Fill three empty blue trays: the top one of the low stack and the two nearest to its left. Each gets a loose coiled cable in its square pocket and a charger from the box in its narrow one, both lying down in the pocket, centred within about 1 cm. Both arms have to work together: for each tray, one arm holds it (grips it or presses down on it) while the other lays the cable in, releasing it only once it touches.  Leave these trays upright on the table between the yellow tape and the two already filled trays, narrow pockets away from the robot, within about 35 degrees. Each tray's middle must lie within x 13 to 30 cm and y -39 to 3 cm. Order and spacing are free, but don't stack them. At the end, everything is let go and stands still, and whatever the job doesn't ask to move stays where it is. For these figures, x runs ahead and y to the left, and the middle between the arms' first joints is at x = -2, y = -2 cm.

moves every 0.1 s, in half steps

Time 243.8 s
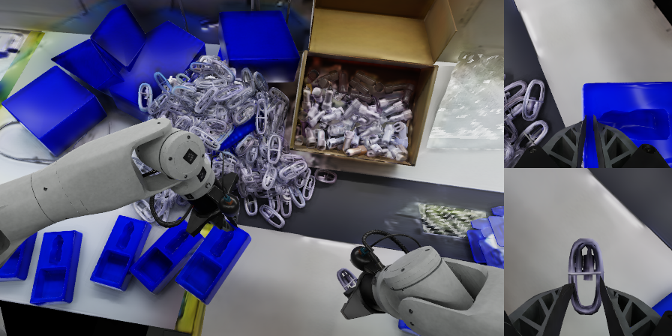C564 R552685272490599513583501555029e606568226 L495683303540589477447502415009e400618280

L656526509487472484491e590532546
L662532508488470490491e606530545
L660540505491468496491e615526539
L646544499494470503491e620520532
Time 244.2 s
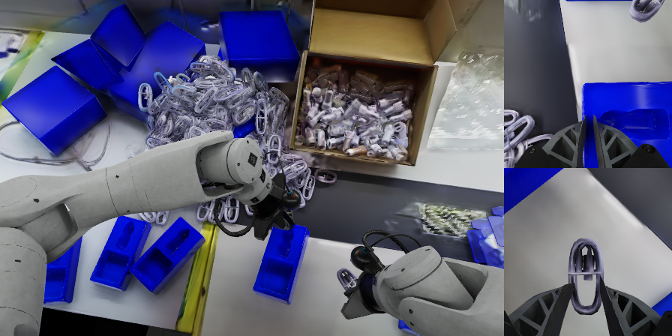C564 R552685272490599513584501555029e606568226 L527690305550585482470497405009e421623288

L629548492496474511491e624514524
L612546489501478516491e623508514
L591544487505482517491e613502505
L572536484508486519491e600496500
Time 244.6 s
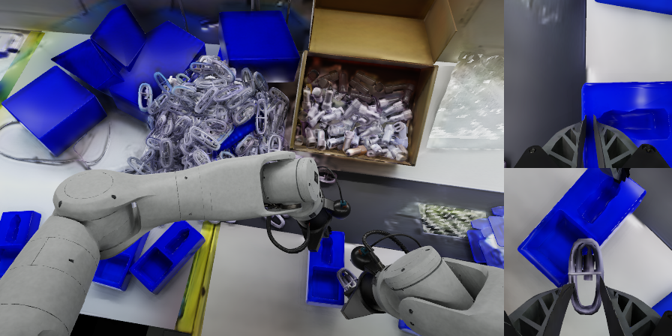C564 R552685272490599513584501555029e606568226 L547700304542590491487496401009e443624291

L552528486510490519491e582494495
L539516489508494513491e562494493
L523510494505496507491e536496495
L510504498e516498497
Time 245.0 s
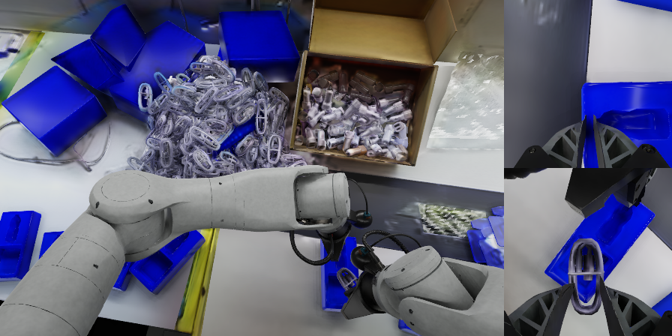C564 R552685272490599513584501555029e606568226 L553703302534594496492499400009e454624290

hold
hold
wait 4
R498512498 L500502500
R498524498 L500504500
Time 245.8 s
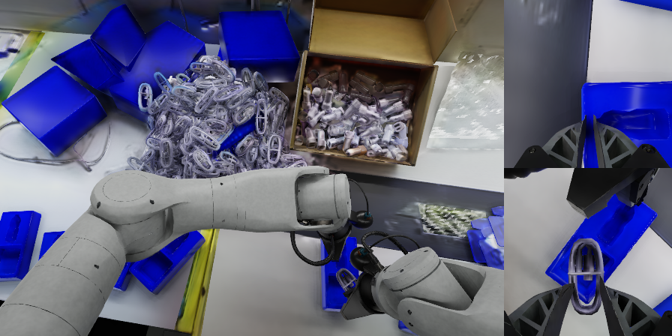C564 R552687272490599513584501555029e606569227 L553703302534594497492500400009e455623290

R498528498 L500506500
R498528500 L502506500e505486507
R498528500 L502506498e506482509
R500518500 L499500504
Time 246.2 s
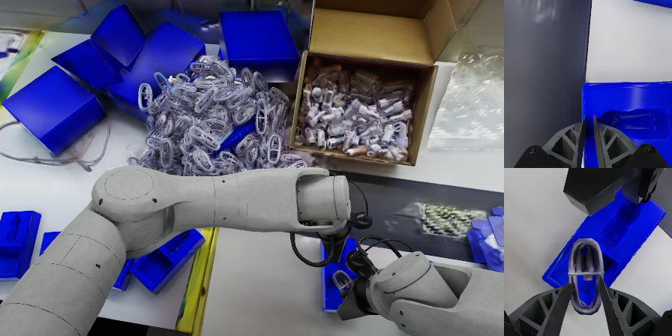C564 R551693272490599513584501555029e606573231 L553705302534594497493499400009e455622291

R500518498 L501502504
R498524502 L502504502
R498528500 L502504500
R500526498 L502504498e506482509
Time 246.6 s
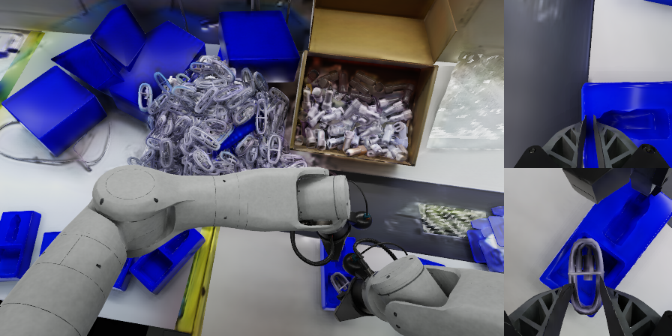C564 R551697272490599513584501555029e606575235 L553705302534594497493499400009e456621291

R500522498 L500504498e506478511
R498520500 L497502505
R498518502
R500516502
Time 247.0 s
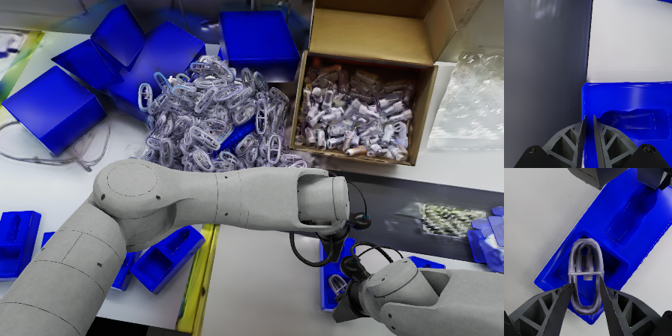C564 R551702271490599513584501555029e605577239 L553706302534594497492500400009e456618293

R500514502 Le505482507
R500512502 Le508476509
R498512502 L499498504
R498510502
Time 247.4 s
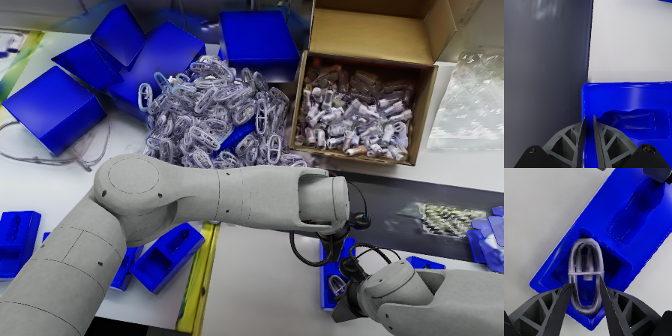C564 R551704271490599513584501555029e605579241 L553706302534594497492500400009e457616293

R500510502
R500510502
R498508502 Le510474508
R496506501 Le512472508
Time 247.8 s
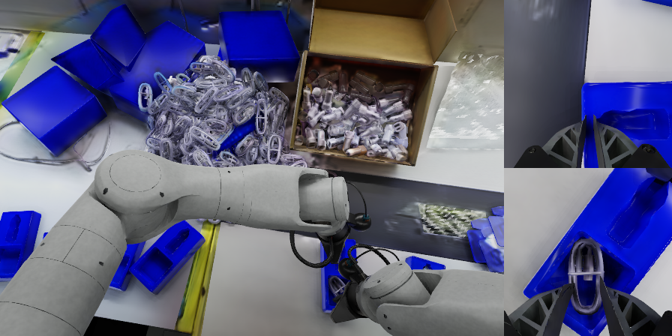C564 R551706271490599513584501555029e604580242 L553706302534594497493499400009e458614294

R498506502 L499498506
R499506504
R498506502
R498506502
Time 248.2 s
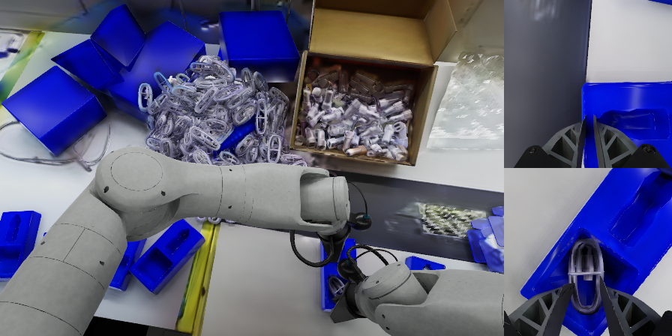C564 R551708271490599513584501555029e604580243 L553706302534594497492499400009e458613294

R498508502 Le511476506
R498508502 Le511474506
R498506502 L499498504
R500508500
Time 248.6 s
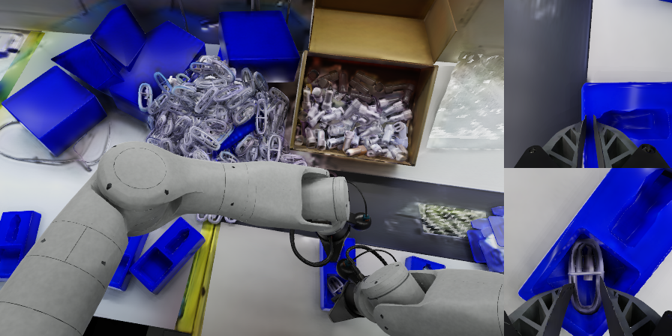C564 R550709272490599514584501555029e603581244 L553706302534594497492500400009e459610295

R500506500
R502506498
R500500500 L500500500
R500500500
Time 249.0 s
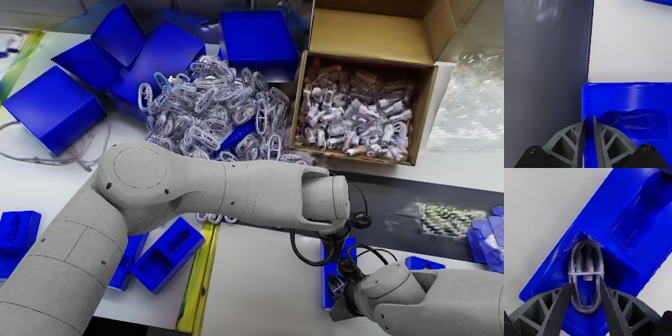C564 R551708272490599514584501555029e604581244 L553706302534594497493500400009e459610295

R498494498
R498492500
R496494501e503498495
hold
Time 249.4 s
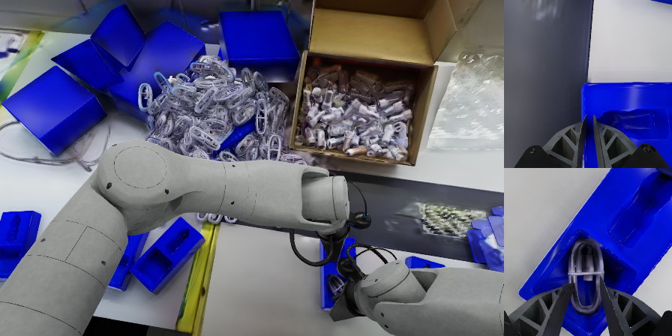C564 R551708272491599513584500555029e604581244 L553706302534594497492500400009e459610295

R496498499
hold
hold
hold
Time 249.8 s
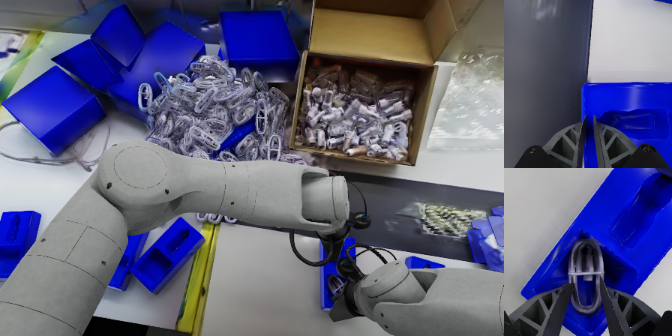C564 R550708272490599513584501555029e604581244 L553706302534594497492500400009e459610295

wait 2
R500502500
R500506500
R500508502
R501510504
R501510506
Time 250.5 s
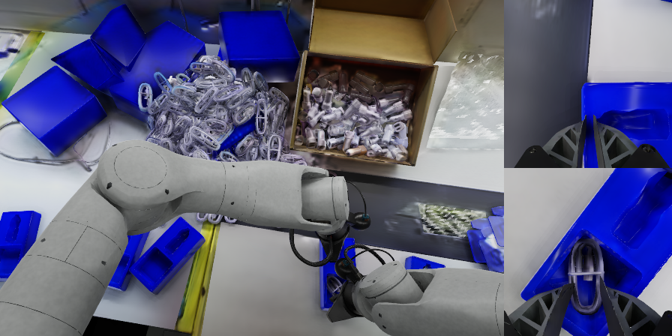C564 R550709272490599513583501555029e603582244 L553706302534594497492500400009e459610295

R503506504
R507510503
R504504501
R507510503
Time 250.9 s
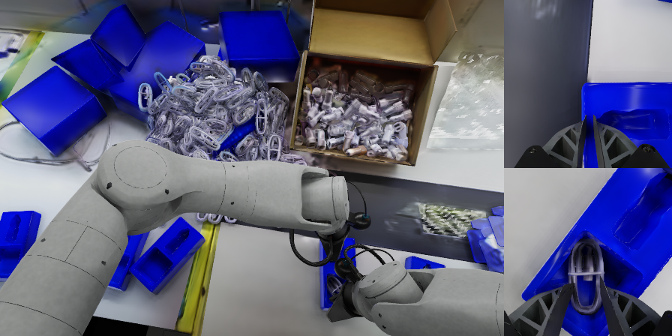C564 R550709272490599513584501555029e603582244 L553706302534594497492500400009e459610295

R505510503
R504504501
R506500499
R500500500
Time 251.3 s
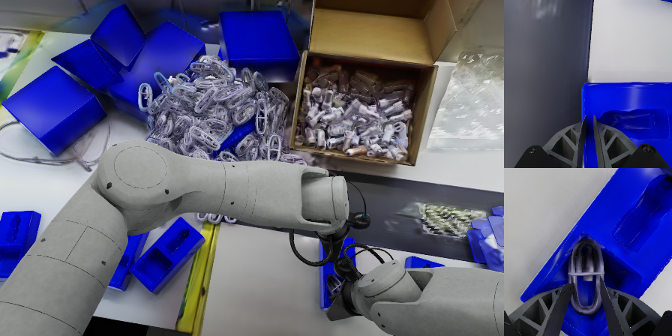C564 R550709272490599514583501555029e603582245 L553706302534594497492500400009e459610295

hold
hold
hold
hold
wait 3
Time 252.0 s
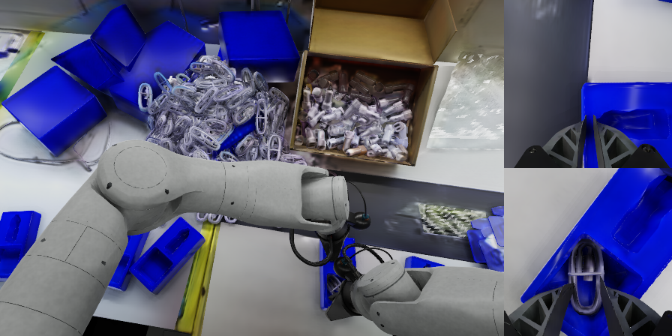C564 R550709272490599514584501555029e603582245 L553706302534594497492500400009e459610295

R502500500500500500514
R502500500500500500508
hold
hold
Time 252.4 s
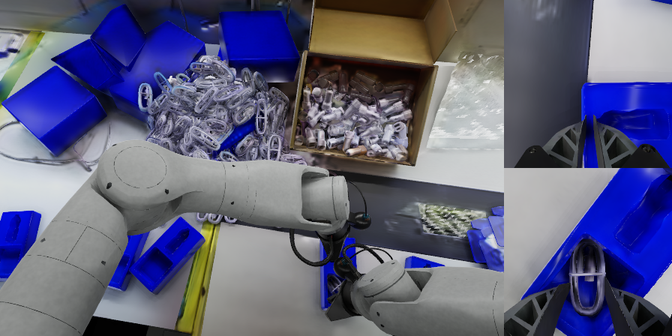C564 R550709272490599513584501555037e603582245 L553706302534594497492500400009e459610295

hold
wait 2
R500494502 L500500500500500500528
R500488500 L500500500500500500528
R498480498 L500500500500500500520
